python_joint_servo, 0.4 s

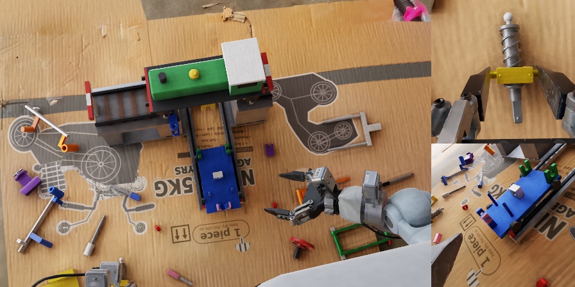R joints -83 59 13 76 25 6 -48, 276 -102 94, 40 82 -41, 72 -56 -41, 101. L joints 67 -28 41 -102 -71 8 -34, 160 275 19, 28 -6 -96, -22 -98 0, 46. Camera 110 65 1206, 26 -6 -96, -22 -98 0
right.servo_j([-1.443, 1.038, 0.228, 1.334, 0.441, 0.101, -0.835])
right.gripper.move(0.101)
left.servo_j([1.177, -0.486, 0.712, -1.776, -1.233, 0.143, -0.585])
left.gripper.move(0.046)

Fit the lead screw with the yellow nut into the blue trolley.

left.servo_j([0.951, -0.450, 1.001, -1.775, -1.335, 0.037, -0.617])
left.gripper.move(0.000)
